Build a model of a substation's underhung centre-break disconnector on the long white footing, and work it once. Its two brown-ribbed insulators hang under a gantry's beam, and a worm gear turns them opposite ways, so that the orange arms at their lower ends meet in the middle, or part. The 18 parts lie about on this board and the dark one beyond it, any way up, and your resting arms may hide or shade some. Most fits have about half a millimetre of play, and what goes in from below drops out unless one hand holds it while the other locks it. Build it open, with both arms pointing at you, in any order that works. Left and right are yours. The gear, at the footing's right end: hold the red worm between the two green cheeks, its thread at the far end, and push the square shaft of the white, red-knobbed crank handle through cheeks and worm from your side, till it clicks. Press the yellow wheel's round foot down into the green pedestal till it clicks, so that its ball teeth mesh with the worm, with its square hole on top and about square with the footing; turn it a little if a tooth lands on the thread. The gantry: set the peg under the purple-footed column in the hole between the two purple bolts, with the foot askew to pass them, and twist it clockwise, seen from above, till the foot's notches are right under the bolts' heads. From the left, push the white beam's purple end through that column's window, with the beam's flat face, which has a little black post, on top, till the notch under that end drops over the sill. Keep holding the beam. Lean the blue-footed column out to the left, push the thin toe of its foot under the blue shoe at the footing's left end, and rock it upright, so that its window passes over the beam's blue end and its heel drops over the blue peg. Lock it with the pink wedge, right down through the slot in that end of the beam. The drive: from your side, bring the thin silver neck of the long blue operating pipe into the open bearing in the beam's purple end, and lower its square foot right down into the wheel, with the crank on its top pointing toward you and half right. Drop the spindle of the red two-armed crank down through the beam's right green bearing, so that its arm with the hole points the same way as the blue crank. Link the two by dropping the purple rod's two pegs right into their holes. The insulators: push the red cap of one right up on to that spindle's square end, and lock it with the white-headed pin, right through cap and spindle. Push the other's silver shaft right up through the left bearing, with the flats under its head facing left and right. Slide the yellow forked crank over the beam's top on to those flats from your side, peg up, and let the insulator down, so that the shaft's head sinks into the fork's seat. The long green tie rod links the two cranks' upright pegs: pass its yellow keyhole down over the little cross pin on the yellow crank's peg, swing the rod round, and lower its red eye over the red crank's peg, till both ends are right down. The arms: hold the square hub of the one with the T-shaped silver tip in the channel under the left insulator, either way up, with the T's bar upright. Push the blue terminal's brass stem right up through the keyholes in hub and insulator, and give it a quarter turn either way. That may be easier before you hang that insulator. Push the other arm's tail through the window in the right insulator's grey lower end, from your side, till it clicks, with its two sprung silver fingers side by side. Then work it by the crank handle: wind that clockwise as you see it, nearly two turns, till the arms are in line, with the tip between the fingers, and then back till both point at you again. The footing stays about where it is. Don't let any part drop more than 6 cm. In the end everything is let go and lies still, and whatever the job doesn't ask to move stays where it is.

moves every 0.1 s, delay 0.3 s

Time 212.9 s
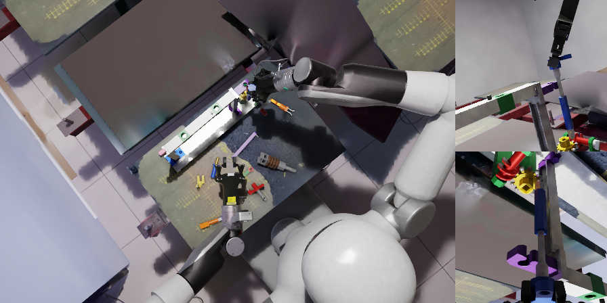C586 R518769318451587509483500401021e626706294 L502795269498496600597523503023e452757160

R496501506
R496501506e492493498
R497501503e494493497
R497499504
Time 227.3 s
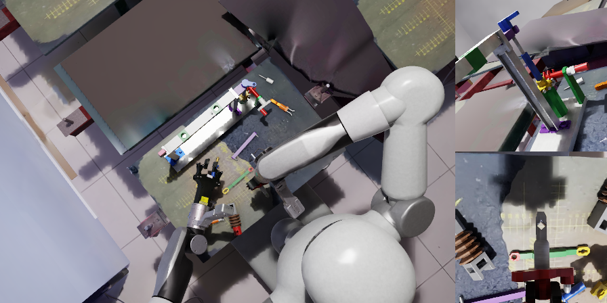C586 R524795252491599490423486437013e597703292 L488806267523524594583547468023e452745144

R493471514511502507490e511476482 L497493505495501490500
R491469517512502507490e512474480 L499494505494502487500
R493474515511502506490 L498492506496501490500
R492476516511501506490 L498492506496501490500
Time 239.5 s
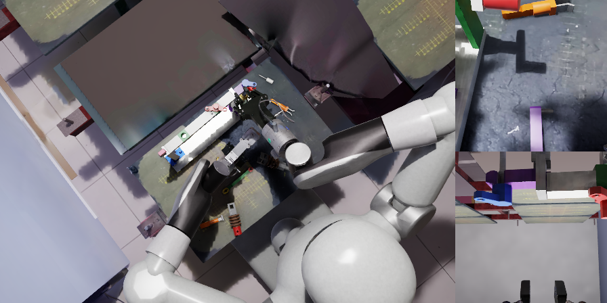C586 R511751310451549572418500443022e614689284 L512834278533587538574501433013e456745190

L500502499500500500490
L500502499500500500490
L500502499
L500502499
L500502498
L500502498
L500502499
L500502499
L501502499
L500502499
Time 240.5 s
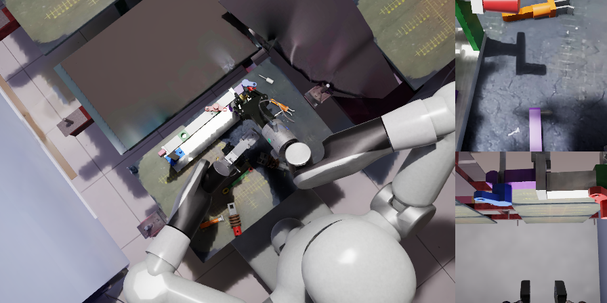C586 R511751310451549572418500443022e616690284 L512834278533586538574502433011e456745190

L500502499
L500502499
L500502499
L500502499
L500502499
L500501499
L500501498
R502498502492497500500 L500502498
R504497504485494499500 L501502499
R506491508483495500500 L501502499
R506490507483495500500 L500502498
R505490507482495500500e522523512 L500502498
R505491507482495500500e516523512 L501502499
R505495507482494500500 L501502499
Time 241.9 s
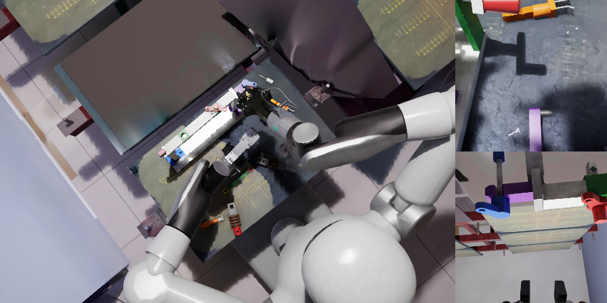C586 R513751311447566553423488437022e625696287 L512834278533586538574502433011e456745190

R505494507482494499500 L500502498
R503496506490498500500 L500502498
R500497504 L500501498
L501501498
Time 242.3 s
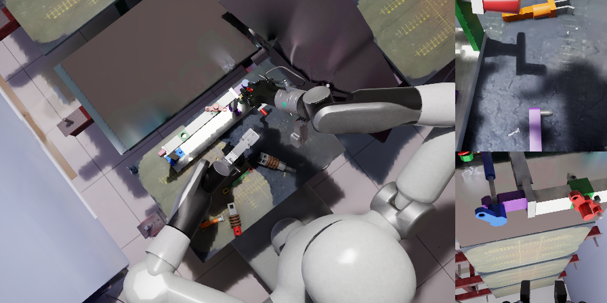C586 R515749313444578528429473435022e630702290 L512834278533586538574502433011e456745190

L500502499
L500502499
L500502498
L500502498
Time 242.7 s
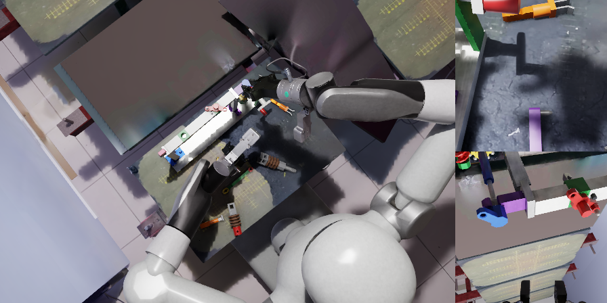C586 R515748314444578527429471436022e631703290 L512834278533586538574502433011e456744189

L500502498
L501501498
L501502498
L500502499
L500502499
L500502498
L501487498
L501473497
L504457493503501505490
L507449487506502510490
L510447486508503513490
L507449489510503515490
L505454494511504515490
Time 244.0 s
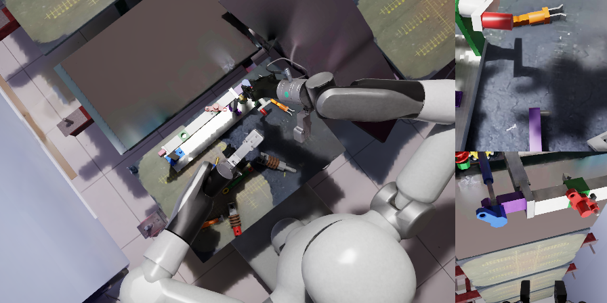C586 R515748314444578527429471436022e631703290 L513821274526588539573508432011e454739187

L503457498511504515490
L501460503511504515490
L501461506511504514490e506471505
L500463508512504514490e508467506
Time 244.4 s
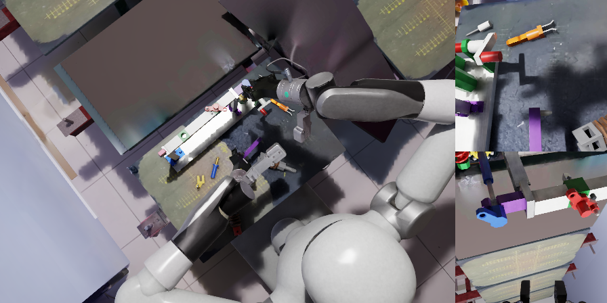C586 R515748314444578527429471436022e631703290 L514803271508586551566534433012e454731184

L498464511513504515490
L499468512512504514490
L499469514513504513490
L499470517514503513490e512473507
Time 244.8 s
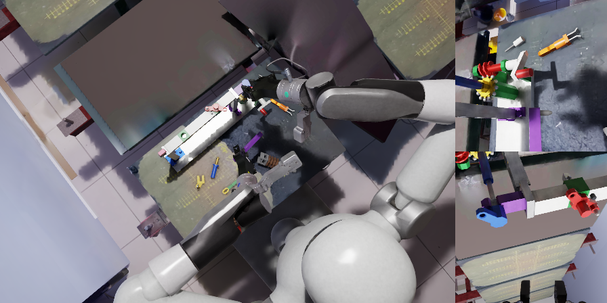C586 R515748314444578527429471436022e631703290 L512789274494576565553557438012e456722186

L499472518513503512490e514469508
L498473519514504513490
L498475520514504512490
L499481520514503511490e513484511
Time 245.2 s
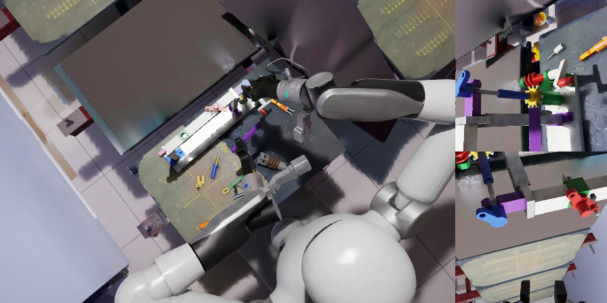C586 R515748314444578527429471436022e631703290 L511777281484561578539576448012e459716189

L498481522515503511490e515483513
L497483522514503512490
L498485523515503510490
L498492523514503509490
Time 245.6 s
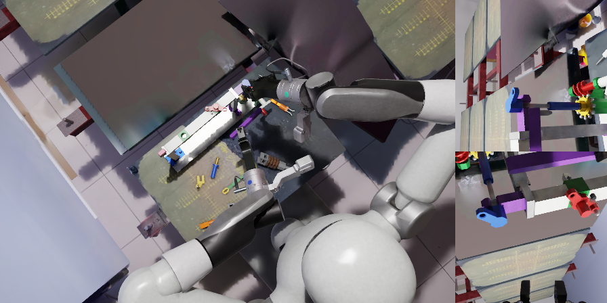C586 R515748314444578527429471436022e631703290 L510768290480539590523591466012e464711194

L496499521512503508490e511502518
L497501514508502505490e511498513
L497502511506501504490
L498501512506501503490
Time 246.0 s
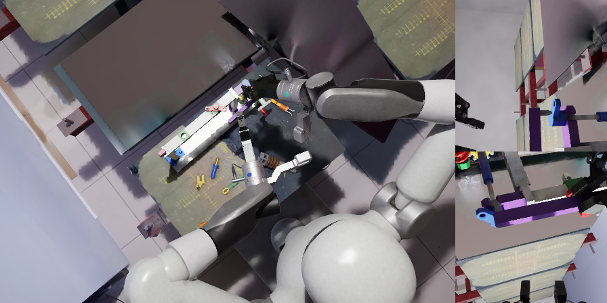C586 R515748314444578527429471436022e631703290 L509763299480516597509599485012e467711199

L497505510504501503490
L498504508504501502490
L498503507504500501490
L498503506503500501490
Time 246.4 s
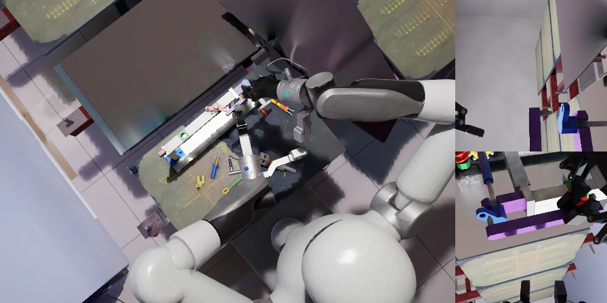C586 R515748314444578527429471436022e631703290 L507764304481507598503600493012e469713203

L499503506503501502490
L499502506503501502490
L499502504e496512501
L500500502e495509499
